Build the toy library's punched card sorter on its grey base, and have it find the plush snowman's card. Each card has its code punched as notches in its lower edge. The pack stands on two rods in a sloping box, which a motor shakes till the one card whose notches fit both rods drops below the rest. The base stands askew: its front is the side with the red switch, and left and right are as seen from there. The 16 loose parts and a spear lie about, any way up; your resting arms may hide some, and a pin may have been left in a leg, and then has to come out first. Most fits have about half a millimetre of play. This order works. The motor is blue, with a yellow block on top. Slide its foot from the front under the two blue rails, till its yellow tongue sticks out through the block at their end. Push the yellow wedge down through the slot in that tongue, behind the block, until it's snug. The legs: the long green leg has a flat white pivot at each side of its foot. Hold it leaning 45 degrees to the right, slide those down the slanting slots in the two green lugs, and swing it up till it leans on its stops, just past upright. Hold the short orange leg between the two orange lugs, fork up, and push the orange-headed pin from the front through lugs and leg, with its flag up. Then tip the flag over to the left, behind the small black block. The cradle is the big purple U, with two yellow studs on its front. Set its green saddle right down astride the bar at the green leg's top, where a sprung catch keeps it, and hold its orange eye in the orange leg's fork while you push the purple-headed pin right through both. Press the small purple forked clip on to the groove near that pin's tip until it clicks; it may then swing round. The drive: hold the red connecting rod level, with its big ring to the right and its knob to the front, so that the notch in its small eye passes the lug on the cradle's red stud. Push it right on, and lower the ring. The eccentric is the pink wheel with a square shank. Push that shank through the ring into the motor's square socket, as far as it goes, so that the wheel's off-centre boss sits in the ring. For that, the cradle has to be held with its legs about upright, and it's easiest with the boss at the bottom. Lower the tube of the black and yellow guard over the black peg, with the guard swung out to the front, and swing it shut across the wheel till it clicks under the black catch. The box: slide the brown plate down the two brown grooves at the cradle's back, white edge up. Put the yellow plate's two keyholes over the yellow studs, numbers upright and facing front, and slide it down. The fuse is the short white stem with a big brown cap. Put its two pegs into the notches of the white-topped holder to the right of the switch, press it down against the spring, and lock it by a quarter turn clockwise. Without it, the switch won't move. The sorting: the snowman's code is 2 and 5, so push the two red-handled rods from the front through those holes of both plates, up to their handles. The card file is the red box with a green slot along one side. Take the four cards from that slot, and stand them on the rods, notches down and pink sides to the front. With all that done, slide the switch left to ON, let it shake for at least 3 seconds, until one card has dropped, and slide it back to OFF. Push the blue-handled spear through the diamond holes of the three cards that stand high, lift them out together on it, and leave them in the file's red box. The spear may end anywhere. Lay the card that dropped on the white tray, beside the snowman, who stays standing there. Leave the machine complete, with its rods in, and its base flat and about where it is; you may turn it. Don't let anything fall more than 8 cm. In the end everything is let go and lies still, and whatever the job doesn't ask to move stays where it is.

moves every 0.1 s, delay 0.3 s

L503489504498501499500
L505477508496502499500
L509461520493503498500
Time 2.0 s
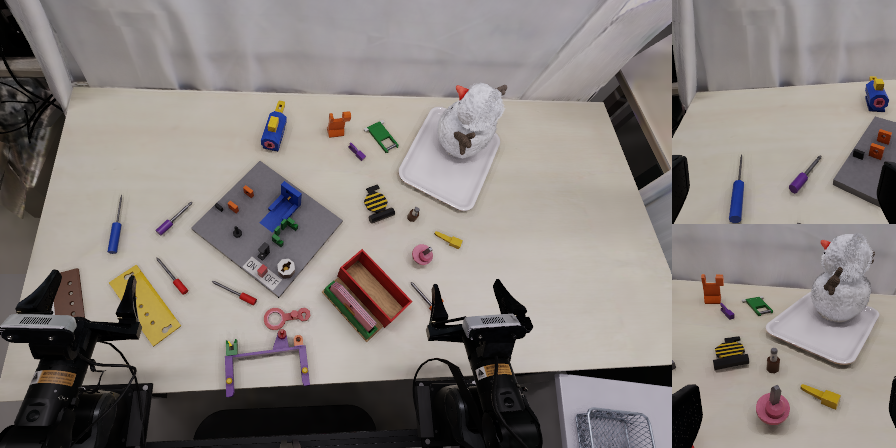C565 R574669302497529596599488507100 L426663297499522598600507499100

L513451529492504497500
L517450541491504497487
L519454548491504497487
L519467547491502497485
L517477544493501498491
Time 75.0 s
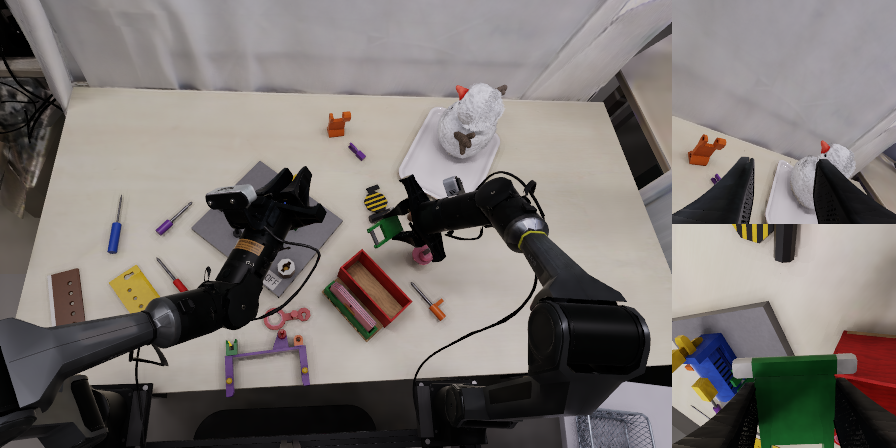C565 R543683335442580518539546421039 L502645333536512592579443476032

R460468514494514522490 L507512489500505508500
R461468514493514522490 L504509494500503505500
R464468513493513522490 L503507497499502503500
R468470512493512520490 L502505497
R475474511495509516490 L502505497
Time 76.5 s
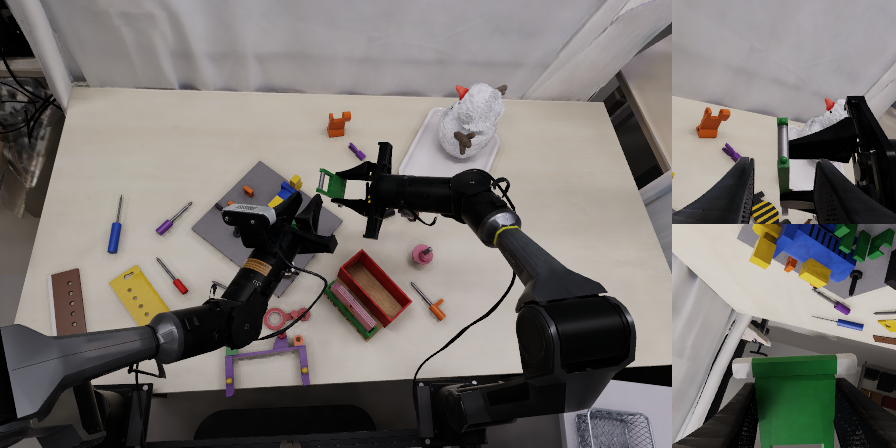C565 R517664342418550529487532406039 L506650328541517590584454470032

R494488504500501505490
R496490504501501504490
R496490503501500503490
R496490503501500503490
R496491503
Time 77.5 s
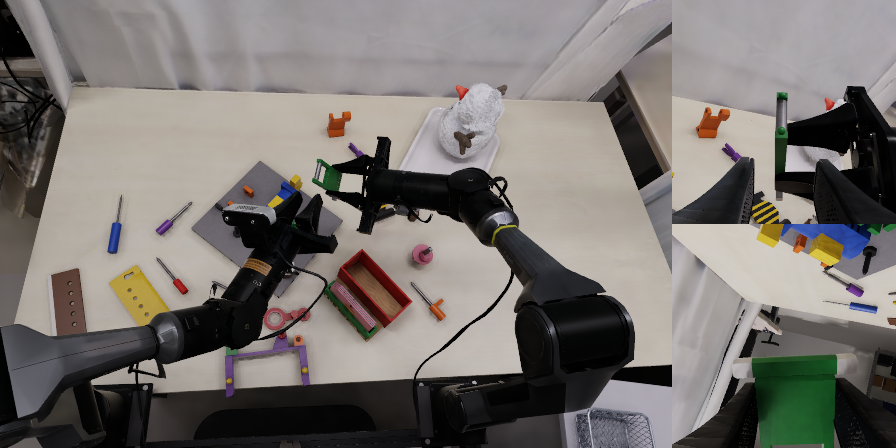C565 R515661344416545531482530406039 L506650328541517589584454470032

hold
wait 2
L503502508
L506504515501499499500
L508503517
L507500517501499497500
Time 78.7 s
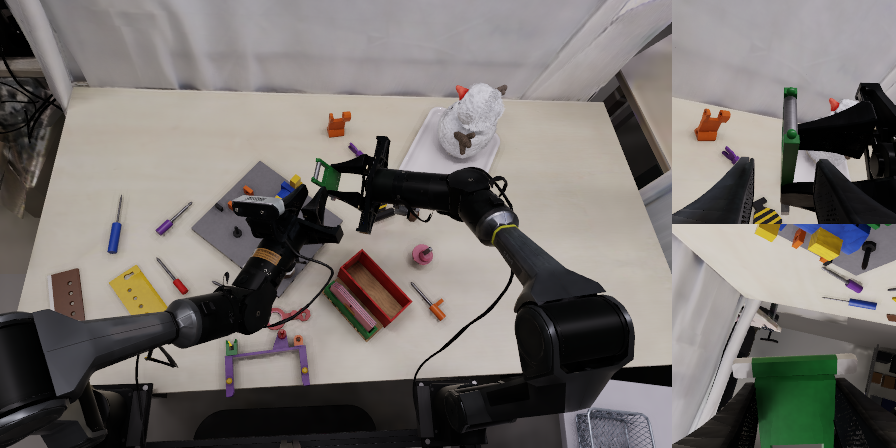C565 R514661344416545530482530406039 L509653334541517590584454470032

L504497509
L504496508
L503495506
L502495504
L501496503
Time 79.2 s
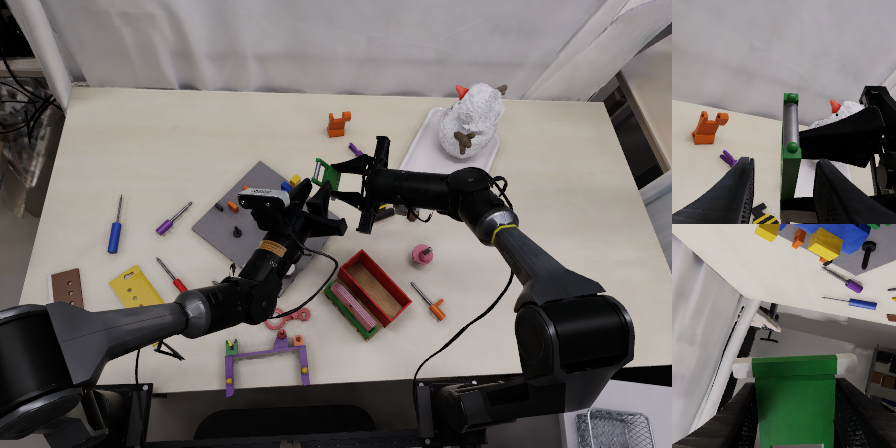C565 R514661344416545530482530406039 L510653337541517590584454470032

L500496503
L500495503
L500496502
L500497501
hold
hold
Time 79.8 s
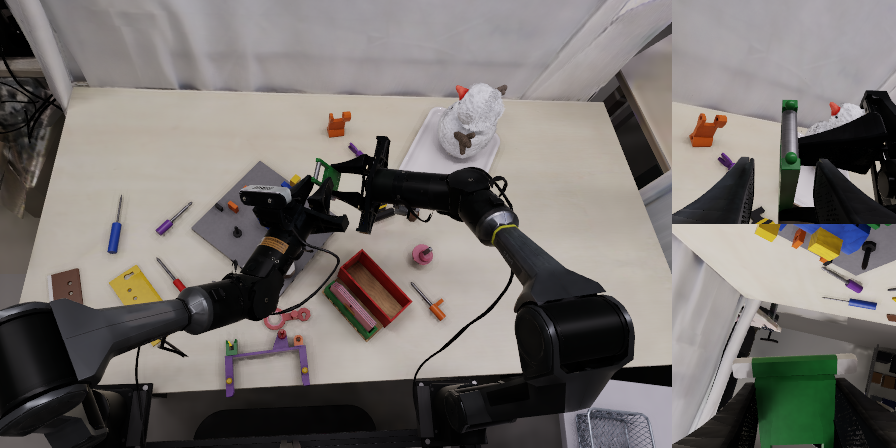C565 R514661344416545530482530406039 L511653338541516590584454470032

hold
L500499500500500500469
L500499500500499500469
L500499500500500500484
L500500500500500500493
L500500500500499500493
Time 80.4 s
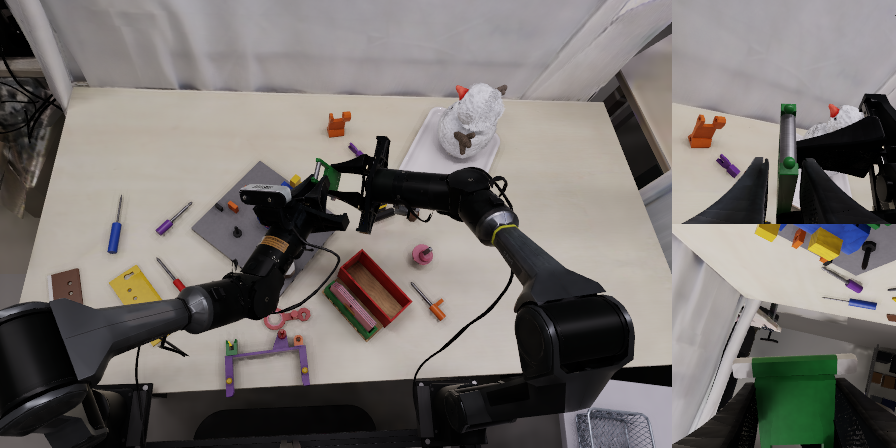C565 R514661344416545530482530406039 L511653338541516590583453470008

L500500500500499500493
hold
hold
hold
hold
R500500500500500500519
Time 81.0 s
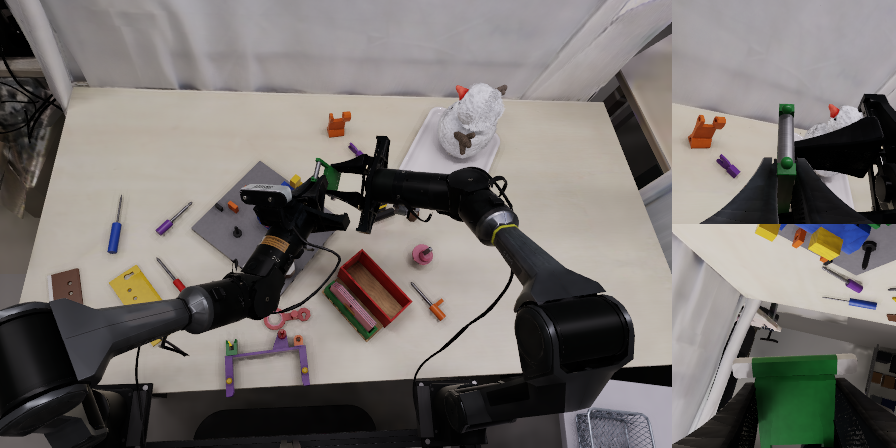C565 R514661344416545530482530406039 L511652338541516590583454470008

R500500500500500500519
R500500500500500500516
hold
hold
hold
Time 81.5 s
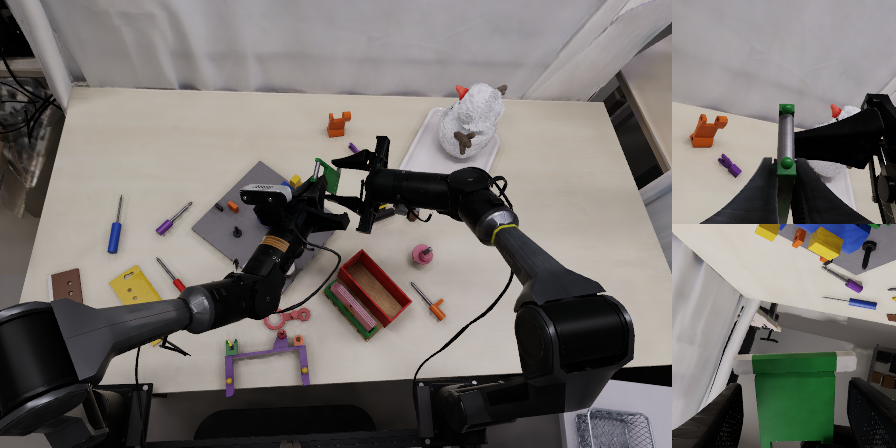C565 R514661344416544530482530406056 L511653339540517590584453472008

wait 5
R511495496
R522490493
R525489487502497496500
R524492481503494491500
R511502479505489485500 L500504499501500503493
R500509481507486482500 L501509498501500506493
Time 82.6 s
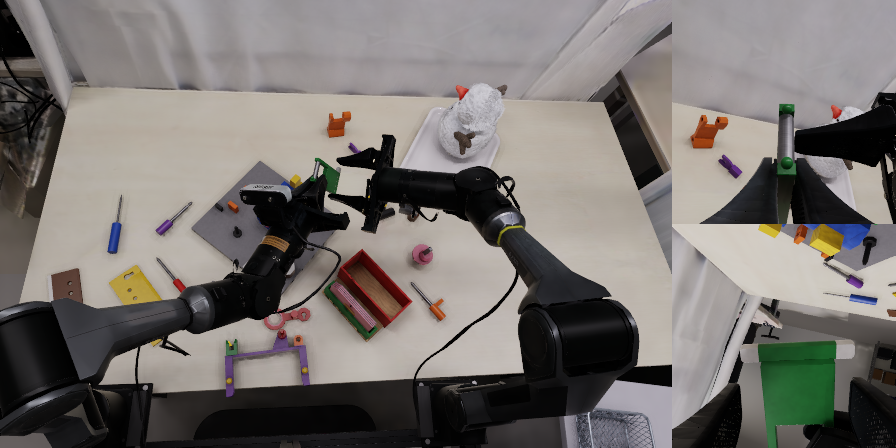C565 R519657343415543530482531406057 L510653339540516590584453471008

R496511486509484480500 L502516497502500511493
R495510488510484480500 L503522495503501515493
R497508492511485480505 L502528494503501520493
R498508494512486480505 L501533493504501523493
R500507497513486480505 L500535492504501525493
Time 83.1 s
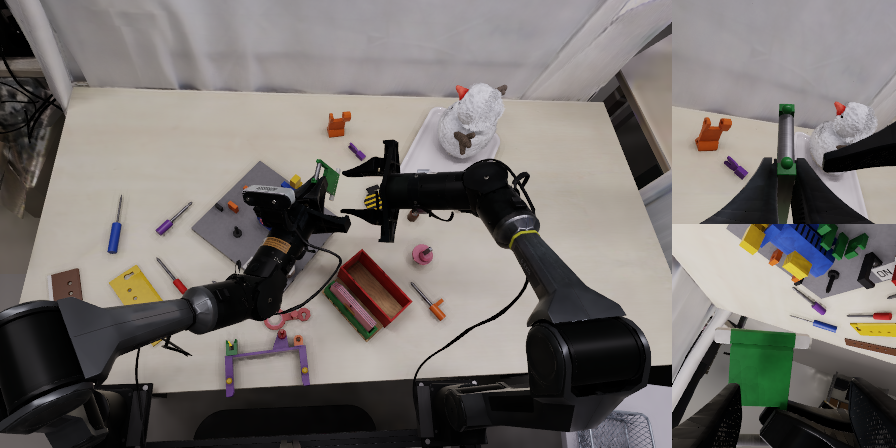C565 R520660336421559520506540408057 L511655338539517590587462469008

R501506500514486480500 L499535492504501526493
R503503503516487480505 L498534492504501526493
R503502505516487481500 L497533492505502526493
R503500507517488481500 L496533491505502526493
R503497509517488481500 L495533491504502526493
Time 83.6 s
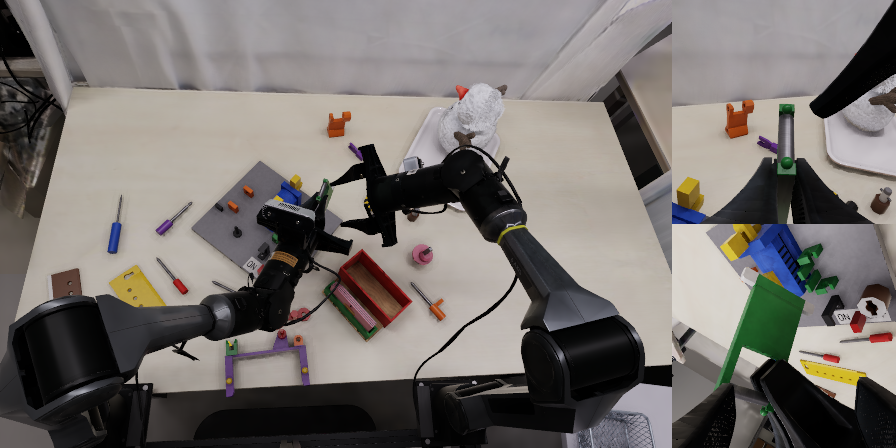C565 R518662333436576514539548421066 L512668335535524591593498465008

R502498510517488481500 L494531490504502526493
R501499511517487481500 L493531490504502525493
R499505511516487481505 L493530490504503525493
R497510512514486480505 L492529490504503525493
R498509510510491486500 L493521493503502518493
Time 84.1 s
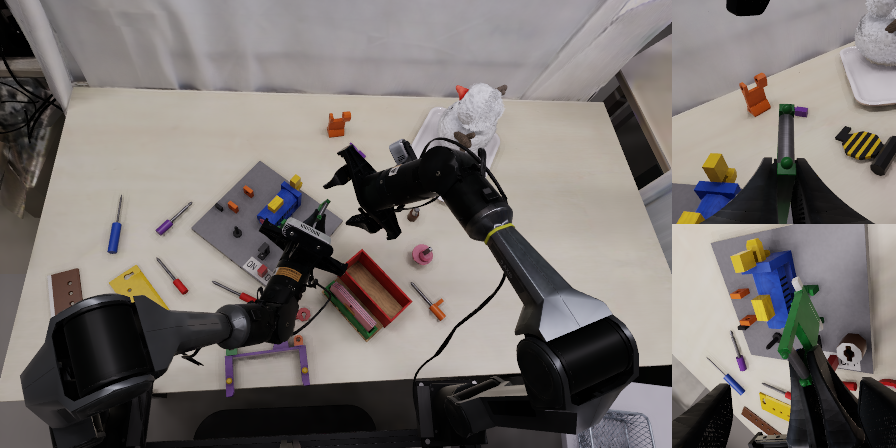C565 R518662334452585520564550441068 L511679332530529591586533461008

R498508511509491487500 L493519494503501517493
R497506511510491488500 L493518494502501515493
R495505511510491488500 L492518493502501516493
R495504511510491489500 L493517493502501514493
R495503511510492490500 L493515494501501512493
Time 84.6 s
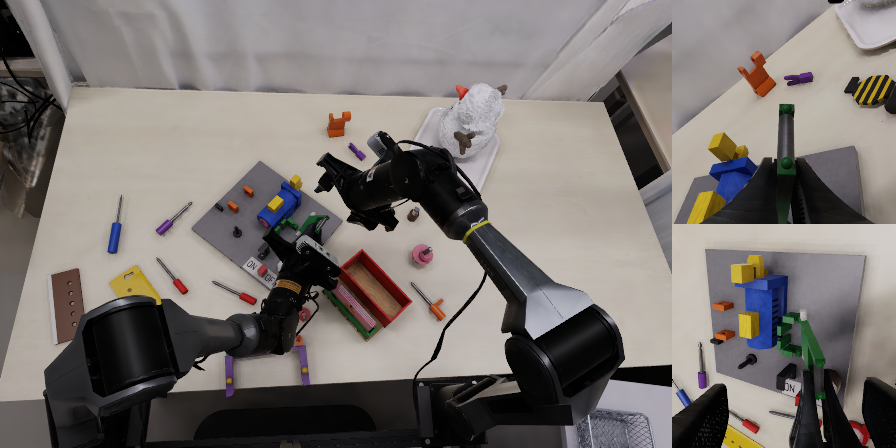C565 R516666336464591523579542455071 L510686330527531591574554460008

R495502511509492491500 L493514495501501511493
R495501510509493492500 L493512496500500509493
R495500510509493493500 L493512495501500509493
R494500510509493493500 L493512495501500510493
R495499510507495494500 L493511495500500508493
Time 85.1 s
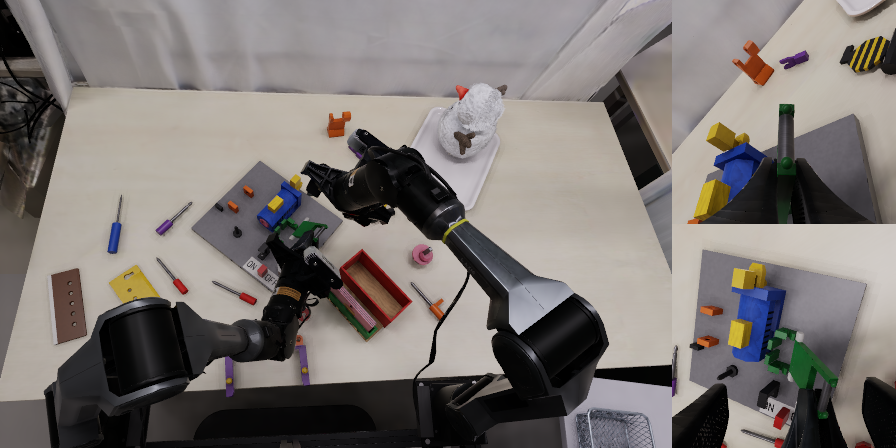C565 R514668338473592527588535468071 L509690328525532591563567460008

R497498508506497496500 L494508497499500505493
R499498507504498498500 L495506497
R500498506504498499500 L495506498
R499498505503498499500 L496505498
R499498505503498499500 L496505498
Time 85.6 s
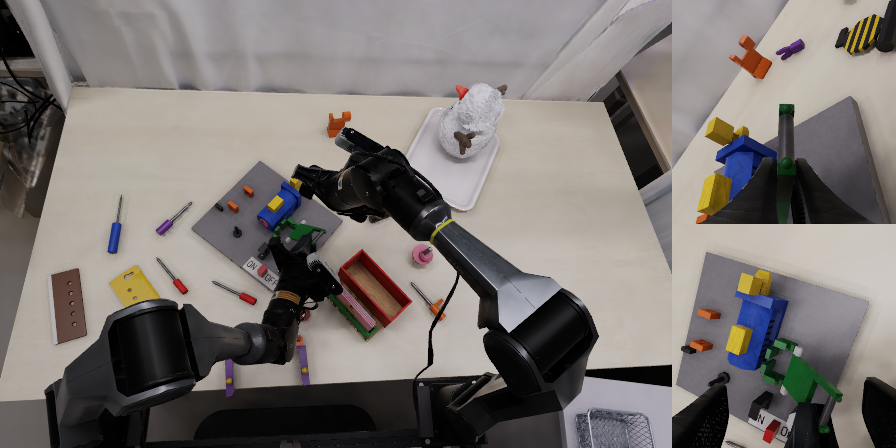C565 R513669339477592531591531474071 L508692327523533592557572460008

R499498504503498499500 L497504498
R499498503 L498503499
R499499502 L499503499
L500502499
hold
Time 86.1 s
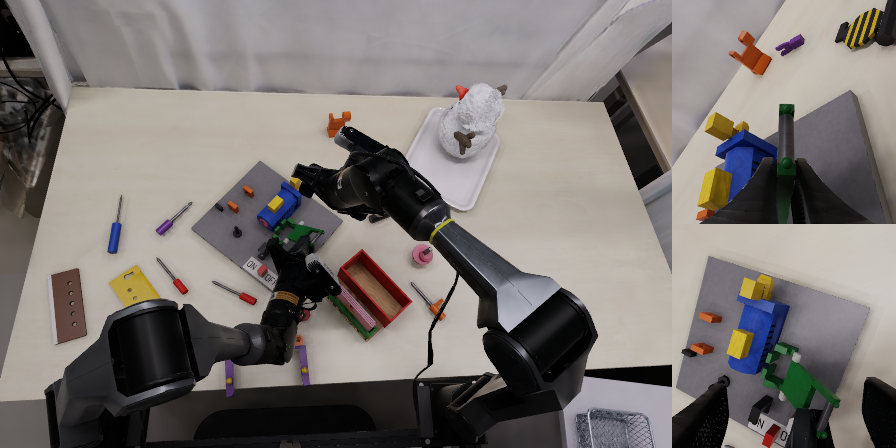C565 R513669340478592533592531476071 L507693327522533592557572460008

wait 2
L498502502
L497503503500499499493
L496503504
L497504504500500498493
L496503505500500497493
L497501505
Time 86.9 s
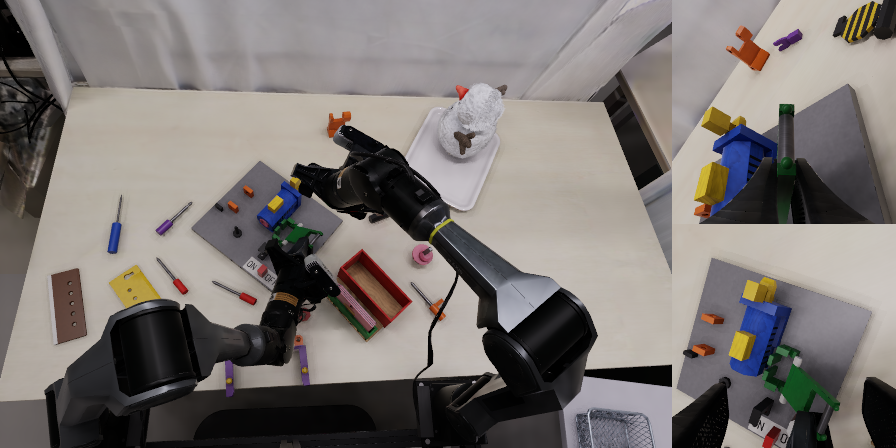C565 R512668340477592533592531477071 L506695327522535591557572459008

L498499504
L499498503
L499498503
L499498503
L500497503
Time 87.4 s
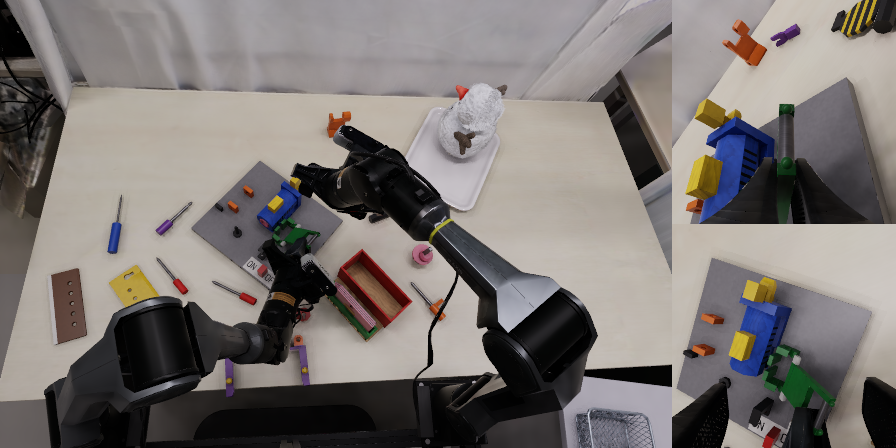C565 R512668340477592533592531477071 L505696327523535591558570459008

L499497503
L500498502
L500498501
hold
hold
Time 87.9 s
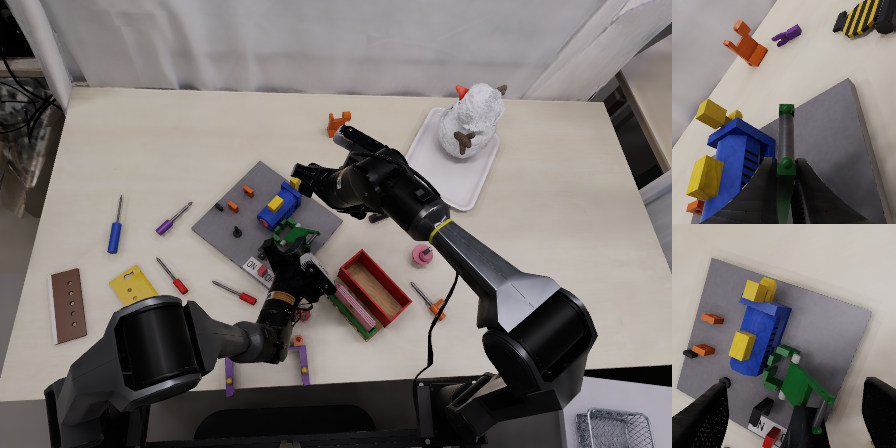C565 R512668340477592533592531477071 L505695328523534591558570459008

hold
L499501501
L499503502
L498504502
L497504502
L496504502
L496505503
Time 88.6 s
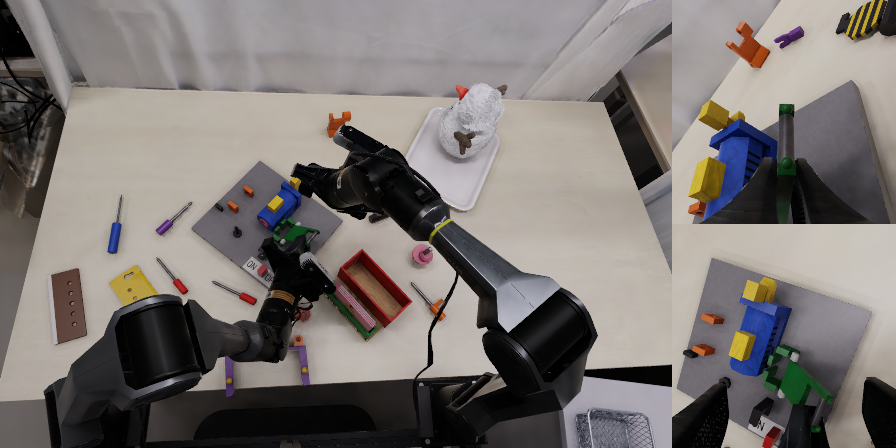C565 R512668340477592533592531477071 L505696328523534591559570460008

L495506503
L495506503
L497504502
L498502501
hold
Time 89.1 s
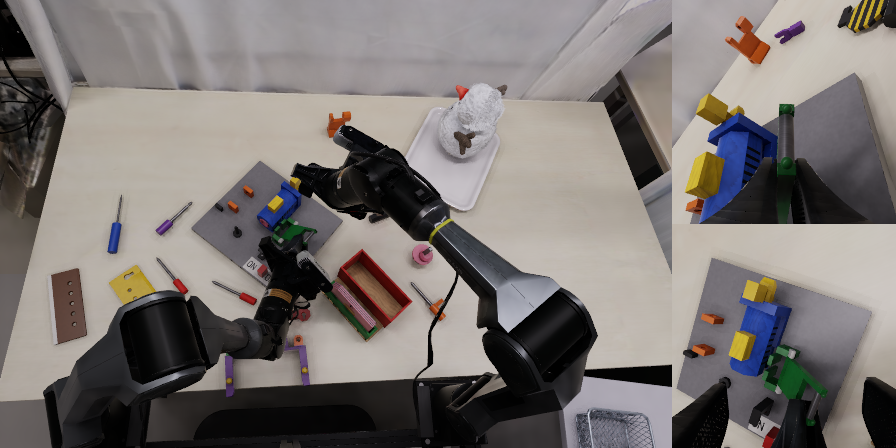C565 R512668340477592533592531477071 L503697330523534591559570460008

hold
L500501498
L500502497499501501493
L498502499
L496503501500500501493
L497503501
L497503502
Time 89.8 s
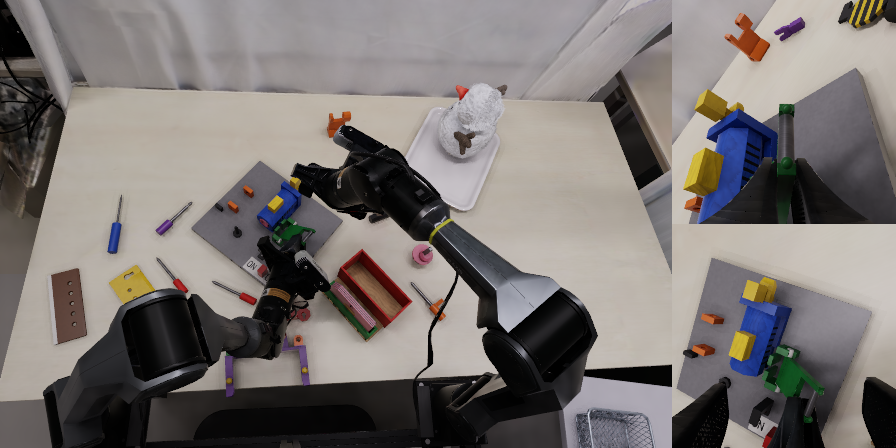C565 R512668340477592533592531477071 L503698330523534591558571459008

L497504502
L496504502
L498503501
L498502500
L498502500
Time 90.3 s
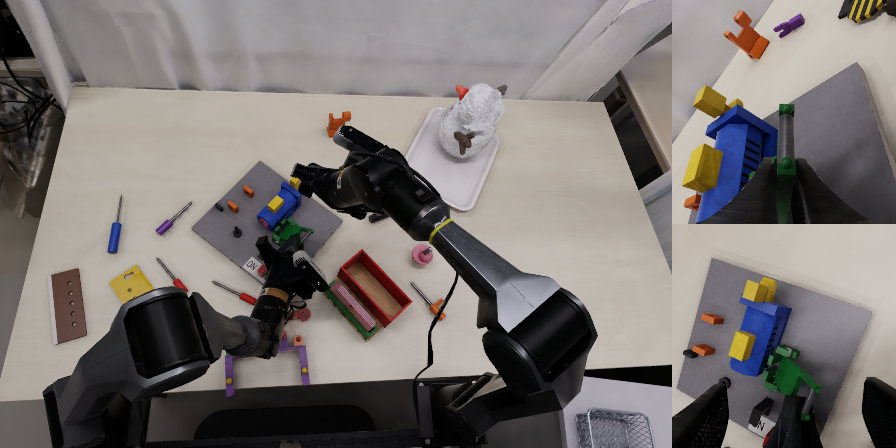C565 R512668340477592533592531477071 L502699330523534591558571459008

L498502500
L498502500
L498502500
L498502500
L498502500
L498502500
L498501500
L499501501
L499501500
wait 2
L498500501497500497493
L498498502494500494493
L496496504490499489493
L494495505487499485493
L493494506485500482493
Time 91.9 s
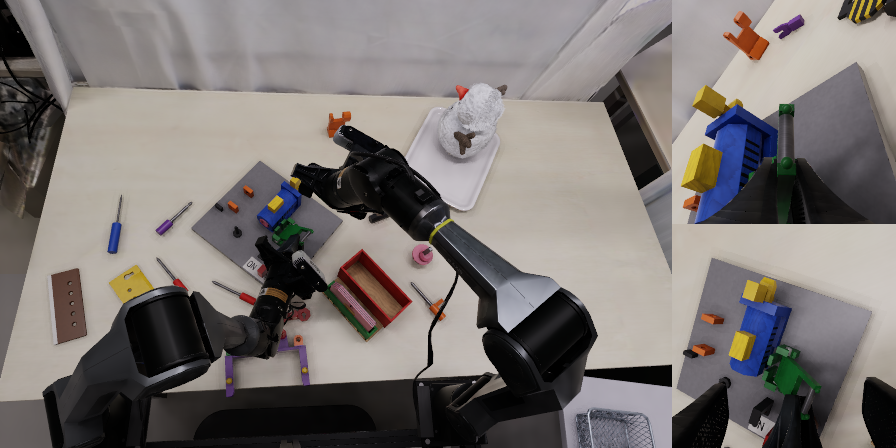C565 R512668340477592533592531477071 L502699330524534591559569458008

L492494506484500480493
L491495507483500480493
L491495507484500479493
L491496507484501480493
L491497507484501480493
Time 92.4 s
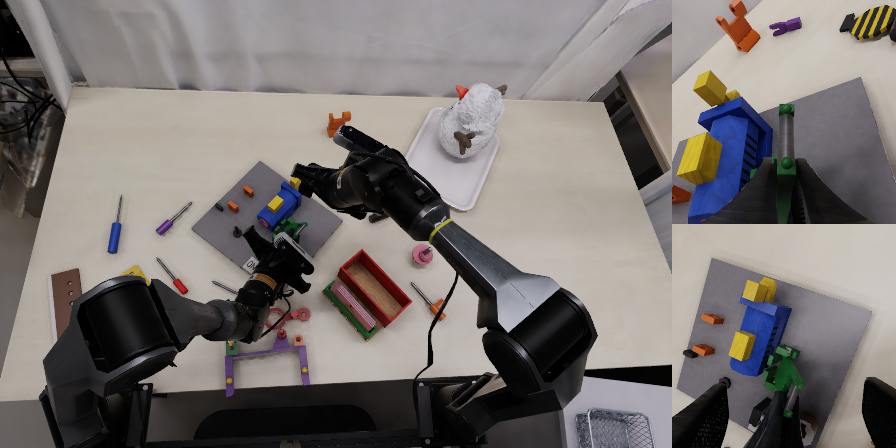C565 R512668340477592533592531477071 L499696333535545582574541447008

L491498507484501480493
L491499507485501482493
L494500505489500487493
L494500505490500489493
L494500505490501489493
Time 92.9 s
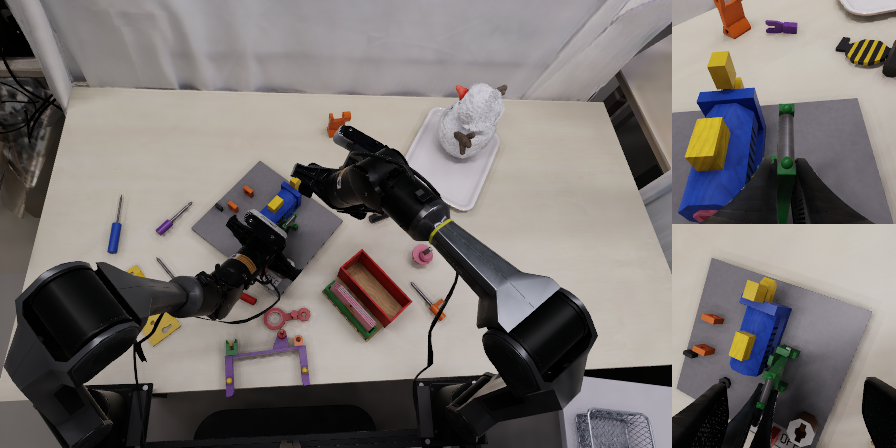C565 R512668340477592533592531477071 L495695335547549573581509442008

L494500505490501489493
L495501504491500490493
L495501504492501490493
L497500503495501494493
L499500502497501497493
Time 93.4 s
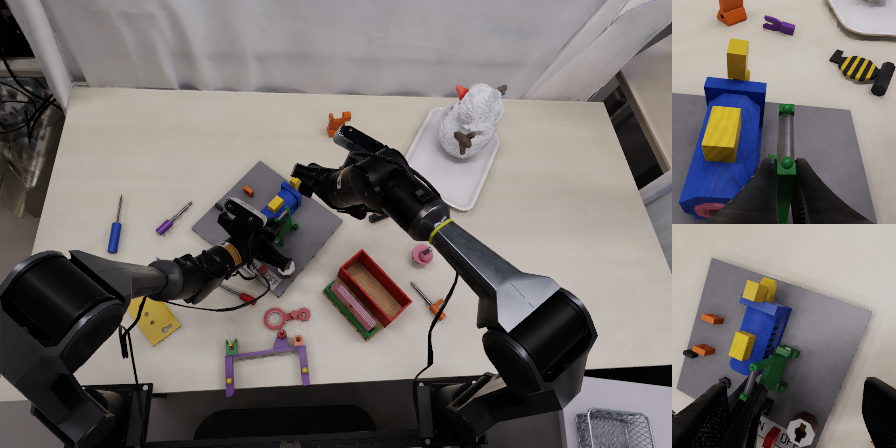C565 R512668340477592533592531477071 L492695337556549566581486443008

hold
hold
hold
hold
L500500500500500501520
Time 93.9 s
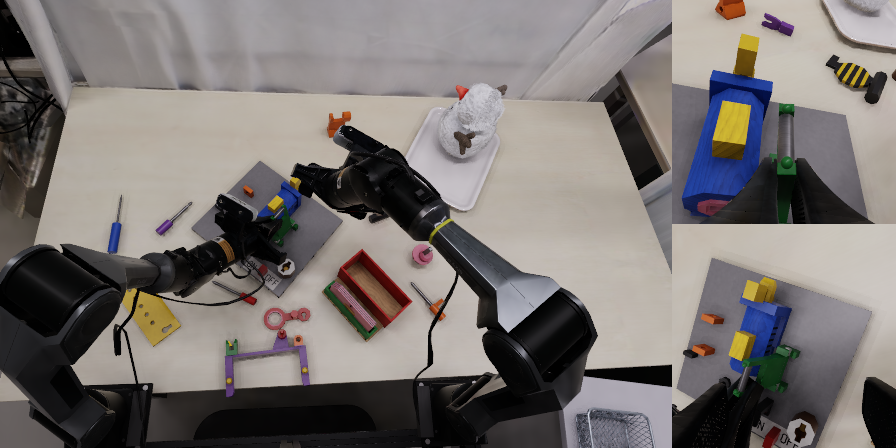C565 R512668340477592533592531477071 L492695338559549564580479443008

L500500500500500501520
L501499500500500501514
L502497501
L503496501
L503495501
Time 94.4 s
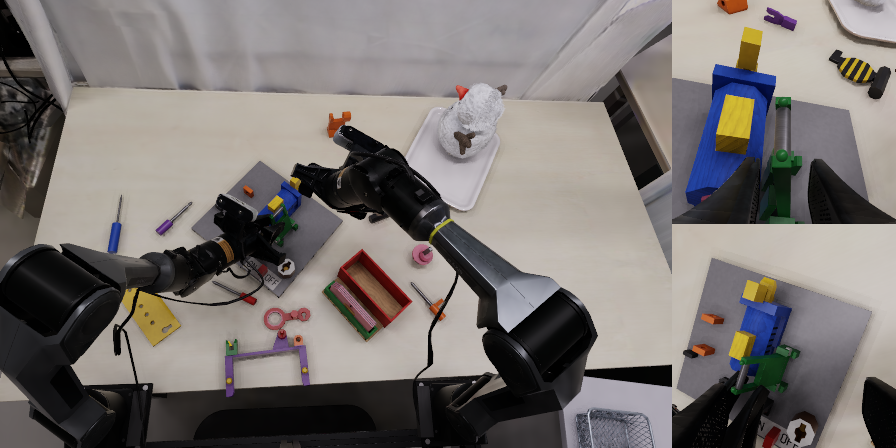C565 R512668340477592533592531477071 L491696337558551564580480444027

L502495501
L502496501
L502496501
L502497501
L501498500
L501499500
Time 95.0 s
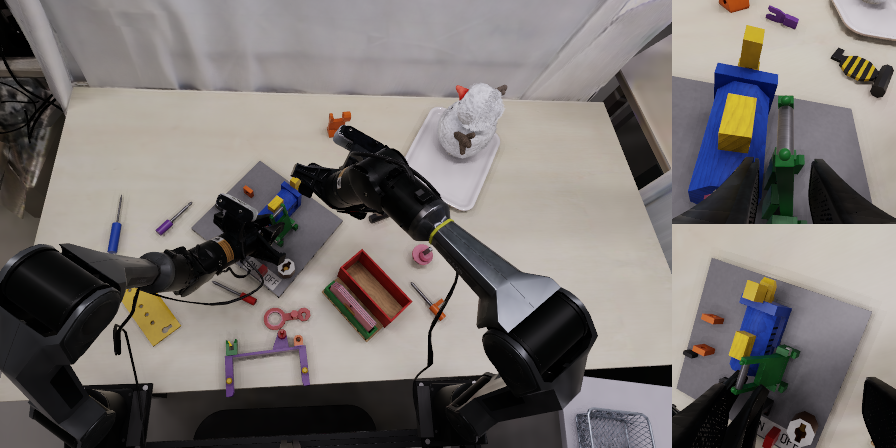C565 R512668340477592533592531477071 L491696338557551564580480444027

L501499499
hold
hold
hold
hold
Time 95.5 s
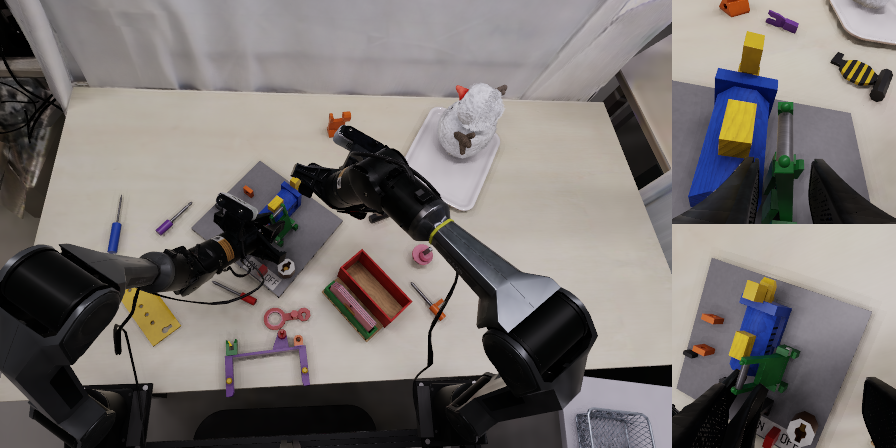C565 R512668340477592533592531477071 L491695338558550565580480444027

R508501507503501499500 L493496493
R515501515505501497500 L487491487
R525502523509502495500 L479484485500499502500
R533504528511502493500 L475480486501498503500
R532505525510502494500 L476483489500497504500
R533503525510501493500 L476482495501495506500
R536502525511500492500 L475478500501494508500
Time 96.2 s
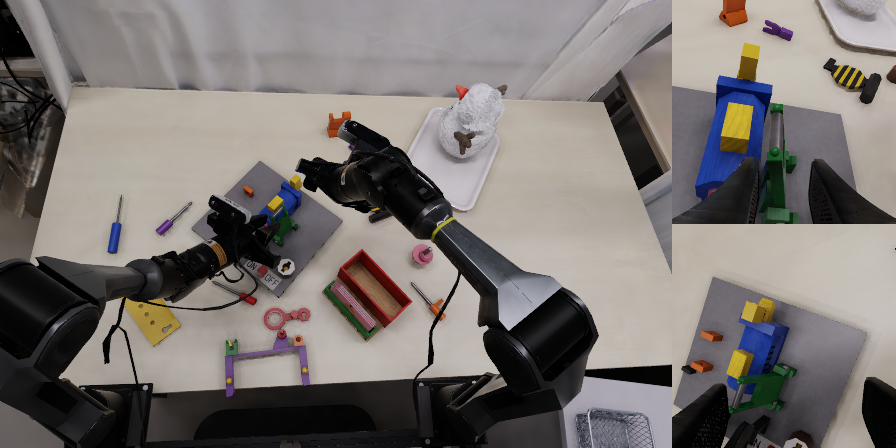C565 R517668346481589541593529479071 L487689334558548566580482443027

R539501527512499491500 L472474504502492509500
R529500519509499494500 L478483504501493506500
R529498518509499493500 L479481502501493506500
R533498519510498492500 L476475500501493506500
R539498521512498491500 L473470499501492507500
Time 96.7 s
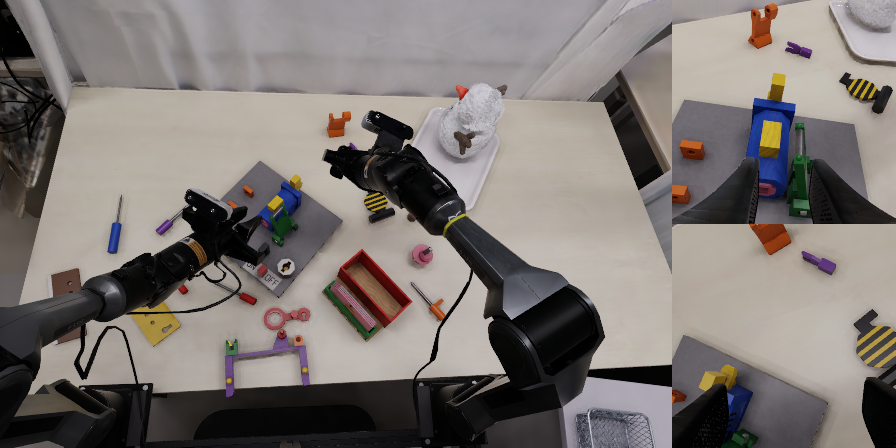C565 R531670358490583554596523483071 L479677333549549572585491448027

R541498521513496490492 L472469496500492506500
R539497519512495489492 L471470491499493505500
R537496518512494489500 L472472489499493505500
R536497514511493489500 L472473484498494505500
R535498512510492489500 L473475481498494504500
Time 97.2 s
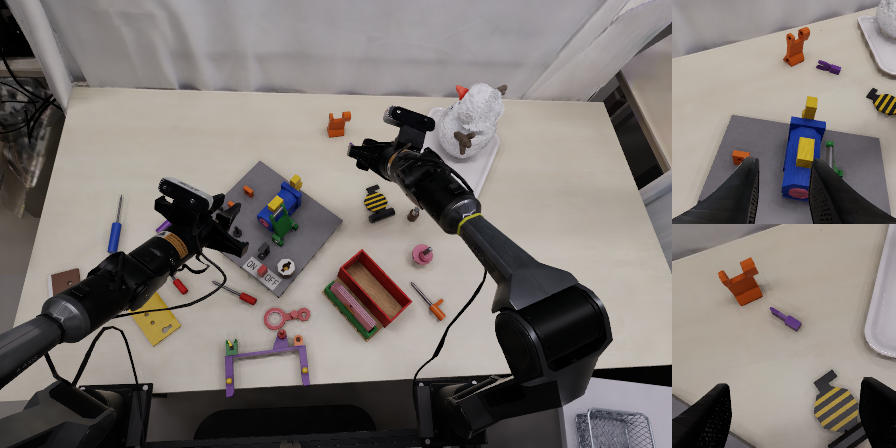C565 R543670366497576565598514489064 L470664332540549577589499455027

R533499510509492489500 L473476479498494504500
R530501507508491489492 L474478475497494504500
R528504504508489490491 L474480472497495503500
R526506502507489491495 L475481471497496503500
R524510499505488491494 L478484468497498503500
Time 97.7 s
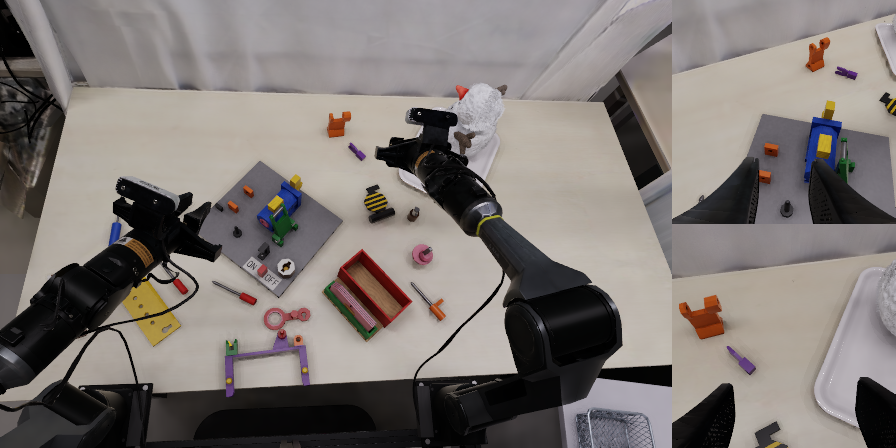C565 R557670373500566575600499501060 L460651324532550580592502461027

R522514497503486491495 L480486465496499502500
R518516495502487492500 L483490468496499502500
R516526491500485493500 L486493470496500502500
R515535486498482494500 L488495471496501501500
R511529488498487497500 L491498480497500501500
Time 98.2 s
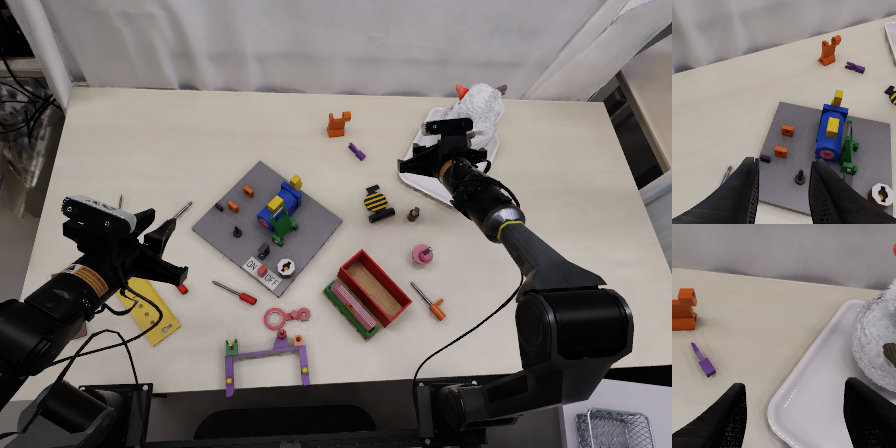C565 R567674373493561579596484521051 L452642309529552580593504464027

R508530485496487499500 L495500489
R506533481494485499500 L498502497
R505532481494486500500 L497502500
R503535476492486502500 L498501500
R501536473492487504500 L498501500
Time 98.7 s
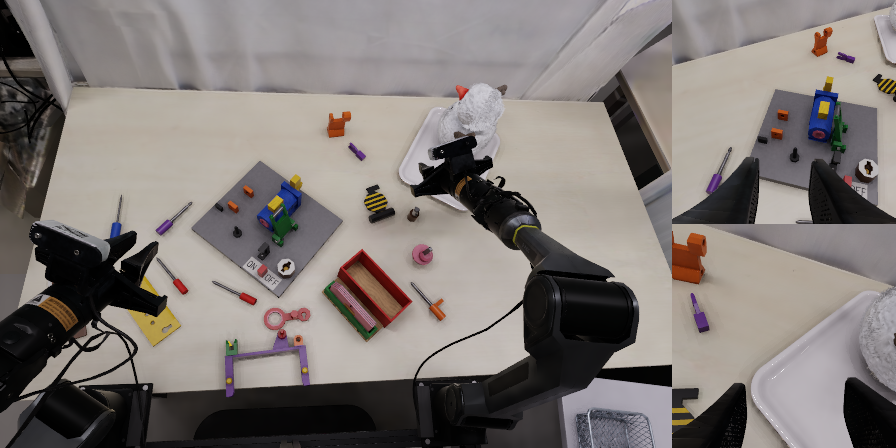C565 R571686369479564574589480542051 L450640303530553579593503462027

R501533473492488505500 L498501500
R499529473492489505500
R499524476493491505500
R498520478494493505500
R498517480494494505500
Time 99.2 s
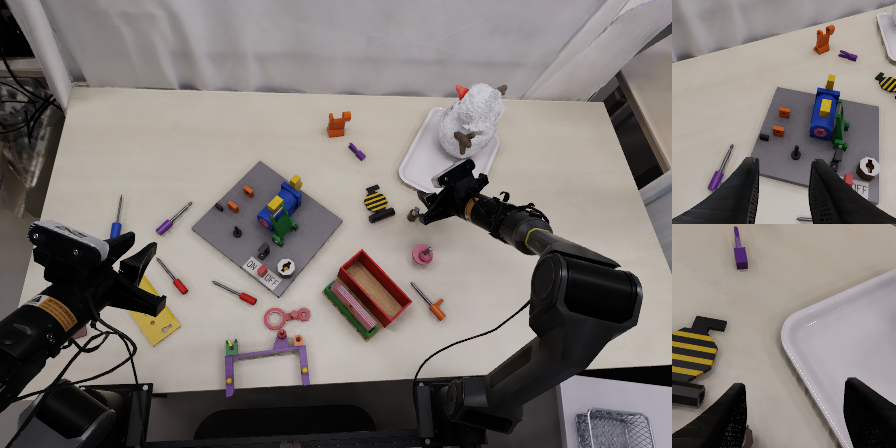C565 R571697361466569563581487558051 L449641303530554579593503463027

R499513484495496504500
R499510486496497503500
R499509487497498503500
R499508487497499504500
R499508487496498504500
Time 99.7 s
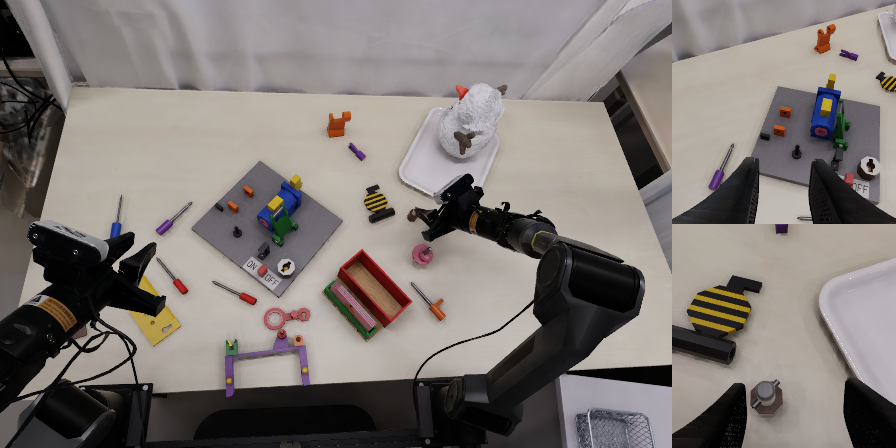C565 R571703355457571555575494566051 L449641303529554579593503463027

R499508487496498503500
R499508488496498503500
R499506491497500503500
R500504493498501503500
R500503494498501502500
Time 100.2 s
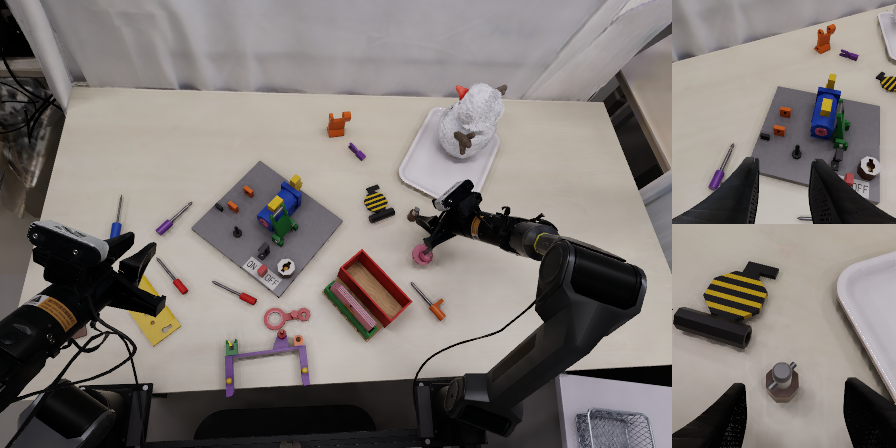C565 R570705352454572552572497569051 L449641303529554579593503463027

R500503495498502502500
R500503495498502502500
R500503495498502502500
R500502496
R500501498
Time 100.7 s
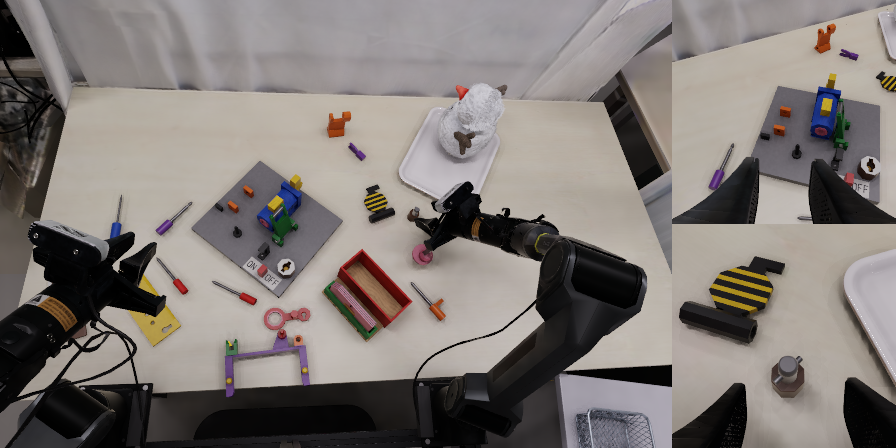C565 R570705351453572551572498570051 L449641303529554579593503463027

hold
hold
hold
R496506505
R492511508
